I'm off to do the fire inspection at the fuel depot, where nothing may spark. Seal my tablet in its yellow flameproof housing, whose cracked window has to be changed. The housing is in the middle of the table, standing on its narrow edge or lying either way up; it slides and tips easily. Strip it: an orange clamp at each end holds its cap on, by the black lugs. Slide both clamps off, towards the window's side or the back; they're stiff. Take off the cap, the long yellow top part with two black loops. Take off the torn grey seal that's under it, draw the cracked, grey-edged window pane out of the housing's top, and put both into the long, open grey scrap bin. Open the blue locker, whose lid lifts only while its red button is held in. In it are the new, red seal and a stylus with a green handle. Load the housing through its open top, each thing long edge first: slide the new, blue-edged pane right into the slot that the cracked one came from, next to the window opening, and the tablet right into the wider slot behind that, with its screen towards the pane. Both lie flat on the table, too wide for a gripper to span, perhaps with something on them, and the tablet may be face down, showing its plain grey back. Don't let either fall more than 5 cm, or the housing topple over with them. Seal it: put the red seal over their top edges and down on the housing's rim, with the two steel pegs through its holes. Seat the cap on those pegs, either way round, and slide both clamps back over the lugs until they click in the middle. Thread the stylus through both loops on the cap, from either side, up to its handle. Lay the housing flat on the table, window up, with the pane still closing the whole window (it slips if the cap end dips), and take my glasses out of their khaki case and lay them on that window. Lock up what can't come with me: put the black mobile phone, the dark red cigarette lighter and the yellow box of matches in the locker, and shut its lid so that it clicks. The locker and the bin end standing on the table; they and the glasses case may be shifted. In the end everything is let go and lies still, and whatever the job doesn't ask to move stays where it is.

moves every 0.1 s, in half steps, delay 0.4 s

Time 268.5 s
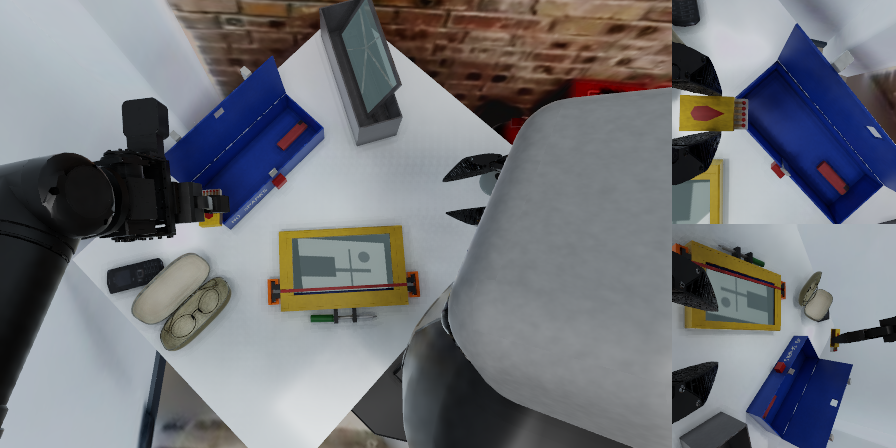C579 R539670296417555497496500600051e660581280 L441680296509597521600491502035e432578216

L529526554504536501490
L527532554503534503490
L524536554504532504490
L514524532503520503490
L511522526500518503490
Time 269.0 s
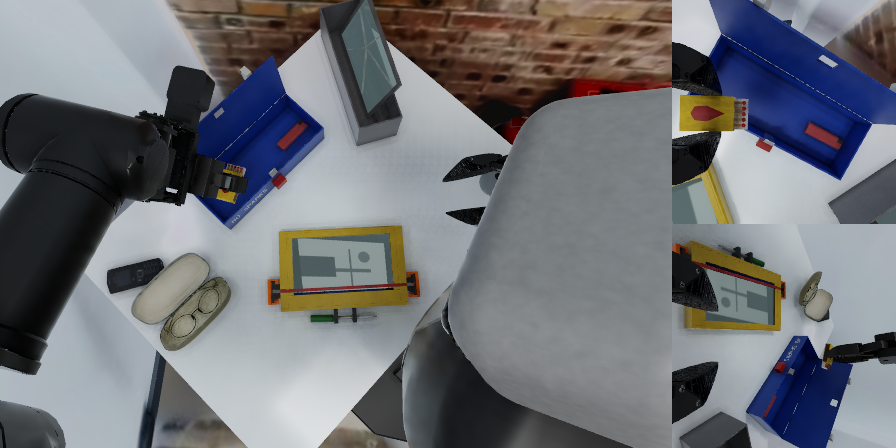C579 R539670296417555497496500600051e660581280 L449682308515597520595492469035e436578228

L509522538502522504490
L516524536503520503490
L505516515501510501490
L502512513500508503490
L502512518500512503490
